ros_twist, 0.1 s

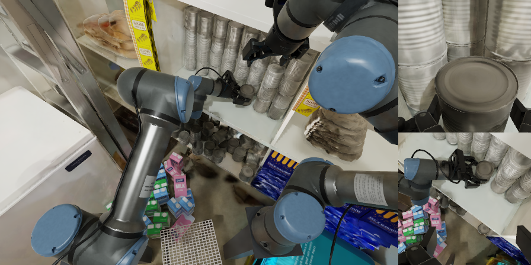R 371 -239 423, 47 -2 -88, 0 -100 3, 88. L 628 -324 48, 13 -92 -37, -99 -14 0, 75. Camera -104 -16 767, 57 -6 -82, -5 -100 4

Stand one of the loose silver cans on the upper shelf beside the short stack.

right_twist: {linear: {x: 0.000, y: 0.000, z: 0.000}, angular: {x: 0.00, y: 0.00, z: 0.00}}
right_gripper: {position: 0.088}
left_twist: {linear: {x: 0.006, y: -0.004, z: -0.010}, angular: {x: 0.00, y: 0.00, z: 0.00}}
left_gripper: {position: 0.040}
